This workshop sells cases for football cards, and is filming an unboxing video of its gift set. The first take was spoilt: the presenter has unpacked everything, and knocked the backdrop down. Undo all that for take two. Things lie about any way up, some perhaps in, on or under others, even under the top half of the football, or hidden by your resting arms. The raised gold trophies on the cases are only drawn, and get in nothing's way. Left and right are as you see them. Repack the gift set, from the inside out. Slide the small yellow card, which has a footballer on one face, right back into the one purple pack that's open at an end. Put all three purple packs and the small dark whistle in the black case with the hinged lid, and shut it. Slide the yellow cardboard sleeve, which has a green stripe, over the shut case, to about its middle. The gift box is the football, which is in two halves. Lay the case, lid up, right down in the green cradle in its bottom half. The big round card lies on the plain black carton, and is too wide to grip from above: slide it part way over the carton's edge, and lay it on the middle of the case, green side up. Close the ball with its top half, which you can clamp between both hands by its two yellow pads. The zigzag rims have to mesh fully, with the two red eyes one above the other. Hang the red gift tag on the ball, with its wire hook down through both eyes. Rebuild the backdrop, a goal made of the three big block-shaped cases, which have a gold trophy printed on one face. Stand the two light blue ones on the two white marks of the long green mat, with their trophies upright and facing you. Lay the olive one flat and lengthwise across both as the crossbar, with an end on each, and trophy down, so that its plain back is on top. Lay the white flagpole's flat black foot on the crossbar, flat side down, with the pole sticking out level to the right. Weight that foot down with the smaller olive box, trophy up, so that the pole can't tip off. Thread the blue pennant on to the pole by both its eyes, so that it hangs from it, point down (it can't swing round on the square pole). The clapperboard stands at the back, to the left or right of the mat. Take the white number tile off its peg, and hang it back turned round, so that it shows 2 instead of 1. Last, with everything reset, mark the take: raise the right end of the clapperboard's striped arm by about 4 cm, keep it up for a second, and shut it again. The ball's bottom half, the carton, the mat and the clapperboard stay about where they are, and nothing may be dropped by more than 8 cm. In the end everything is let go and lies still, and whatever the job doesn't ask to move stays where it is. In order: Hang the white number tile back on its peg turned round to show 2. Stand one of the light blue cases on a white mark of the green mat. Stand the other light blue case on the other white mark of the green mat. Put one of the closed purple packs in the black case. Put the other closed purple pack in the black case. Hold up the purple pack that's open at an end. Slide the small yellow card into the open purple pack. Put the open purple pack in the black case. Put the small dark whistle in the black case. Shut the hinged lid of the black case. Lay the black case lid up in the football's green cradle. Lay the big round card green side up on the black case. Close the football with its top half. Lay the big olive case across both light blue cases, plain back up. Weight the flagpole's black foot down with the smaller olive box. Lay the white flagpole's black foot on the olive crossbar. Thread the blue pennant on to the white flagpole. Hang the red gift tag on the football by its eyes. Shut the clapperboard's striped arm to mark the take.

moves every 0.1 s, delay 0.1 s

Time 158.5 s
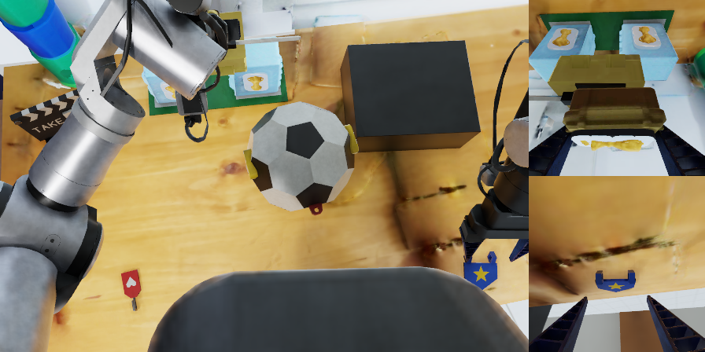C575 R594712265500590457600500499077e607613248 L466668351497586550400501492090e431630265

L500505500
L499506499
L500507500
L499507500
L499507499
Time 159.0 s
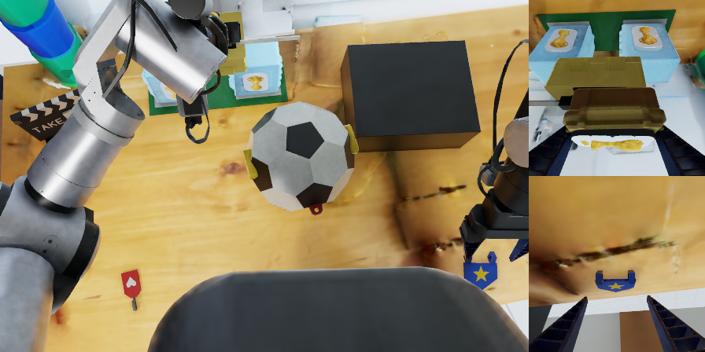C575 R594712265500590457600500499077e607613248 L466670352497586551400501492090e430631265

L500500500
L500500500500500500490
hold
hold
L500501500500500500514
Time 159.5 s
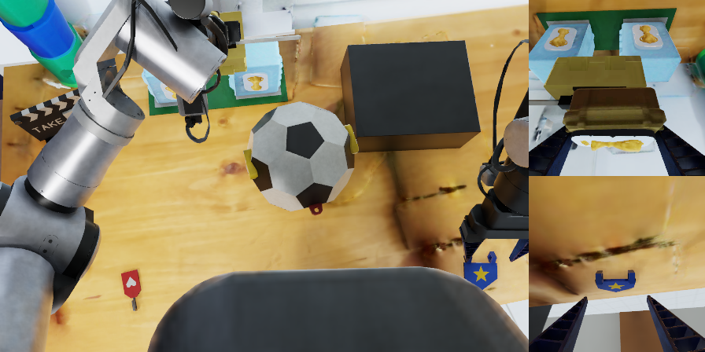C575 R594712265500590457600500499077e607613248 L466670352497586551400501492090e430631265

L500501500500500500514
L500501499500500500513
hold
hold
hold
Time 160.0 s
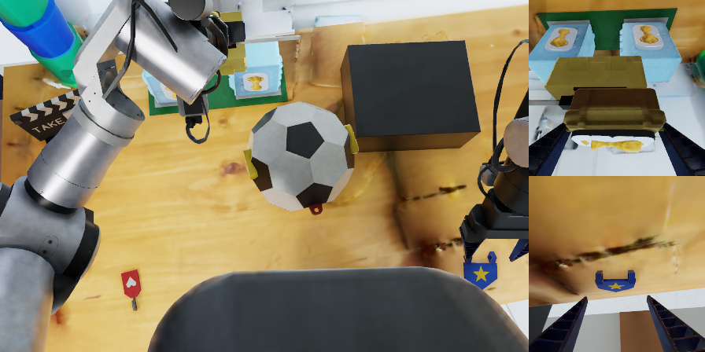C575 R594712265500590457600500499077e607614248 L466670352497586551400501492103e430631264

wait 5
R499509495
R498518489
R499519487
R500516491
R500508496500501500460
R500502498500501500460
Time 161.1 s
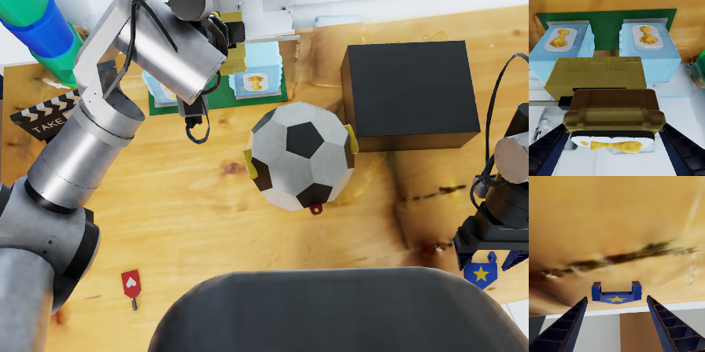C575 R593719261500590457600500499065e606617247 L466670352497586551400501492103e430631264

R501500501501500500460
R500500501500500500460
R500500500500500500460
R501500501500500500460
hold
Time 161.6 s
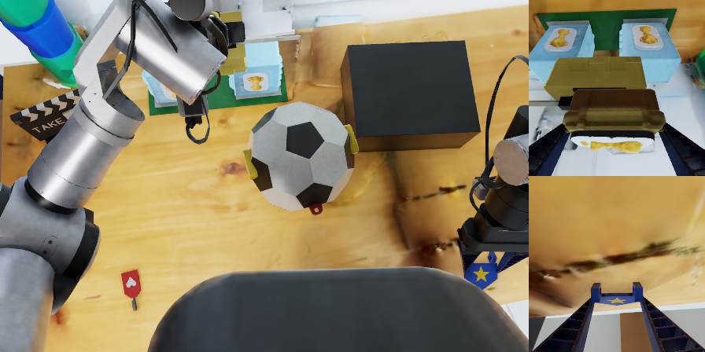C575 R593719261499590457600500499059e606616246 L466670352497586551400501492103e430630265

hold
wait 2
R499486502 L500487500
R499473503501500500490 L500474500
R487467521507499501490 L501465497507505500460
R474467538512498502490 L501466491512510500460
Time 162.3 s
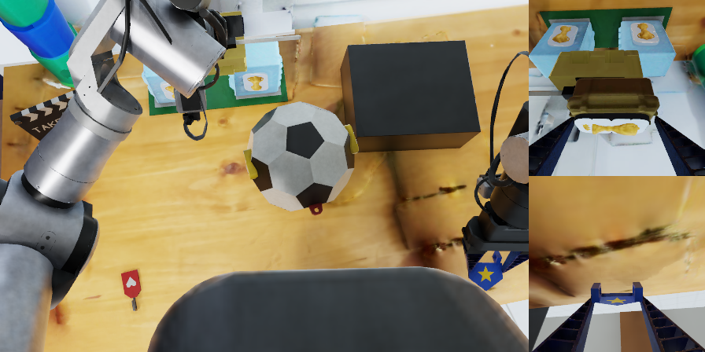C575 R592712263500591459600500499059e608613246 L466661351498584554400501495090e426631263

R465471549515496503490 L500478488518517501460
R465475551516496503490 L500485490524521502460
R463477552517497504490 L496498482524520509472
R462478552517497504490 L496505476523518516488
R462478552517496503490e491505511 L497513470520515522500
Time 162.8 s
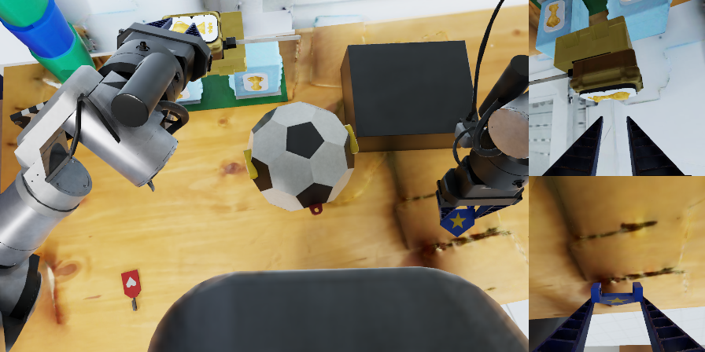C575 R575700288496599486600505505059e607608250 L464655345511557581404484524031e410638246

R461478552518496504490e490507511 L496517467518511525500e485518452
R460478552519497505490 L497520465517509526500e493519452
R461479551520498504490 L496523464516507527500
R460479552522498504490 L495525464514506529500
R461480551523497504490 L494526464513505529500
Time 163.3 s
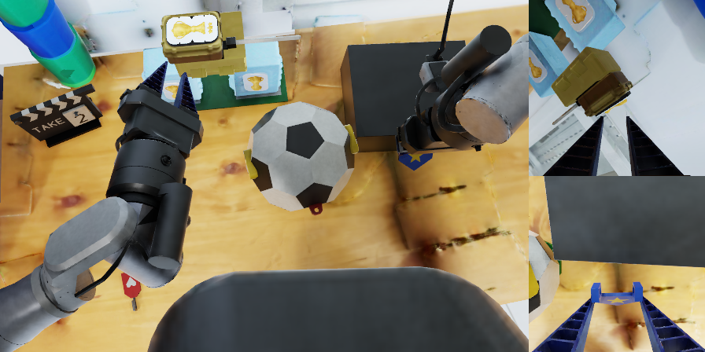C575 R556690315490597521599507512059e603611255 L461662328501530595430432522031e403645224

R460482551525497503490 L493528462512504530500
R459485551526498503490e485522504 L492530460510504531500e501505461
R459488549527500503490e481530503 L491530459508503533500e502503464
R461489548528503502490 L489532457506501533500
R463491542526504501490 L490532455503500533500
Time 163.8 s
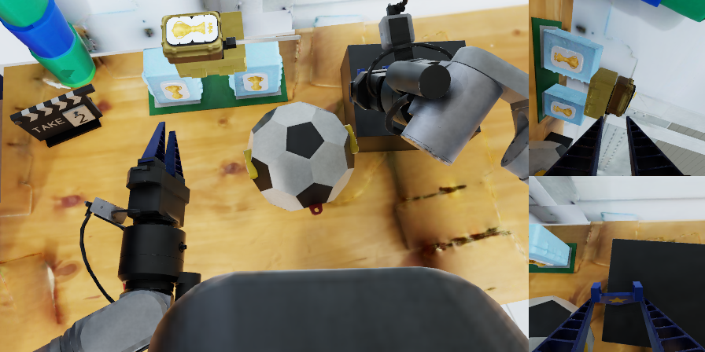C575 R536682343488575565599503515059e594620258 L456674309496508600481402507031e403647206

R465494536523505501490 L490532455500499534500
R471497525516505500490 L489531454498498534500
R472499515510503500490 L489531453496497533500
R478499507505501500490 L489531451493498533500
R483499501 L489530451492499533500
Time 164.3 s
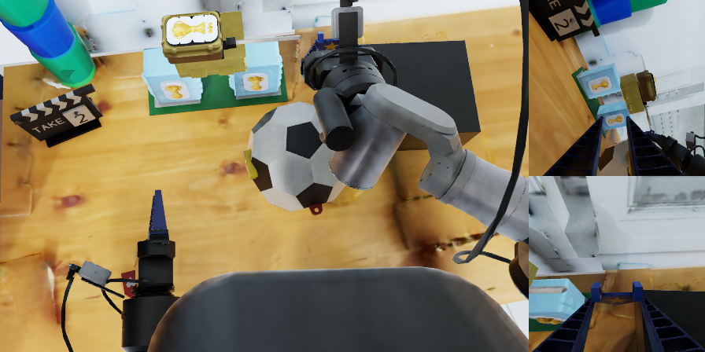C575 R521680354491555583599500510059e581632260 L450689285488507599541410511031e405646194

R493498501e491505500 L488529451490501532500
R497498501e495504499 L488529450487502531500
R502499501 L488526450485503530500
L488525451483503529500
L488525452482504528500
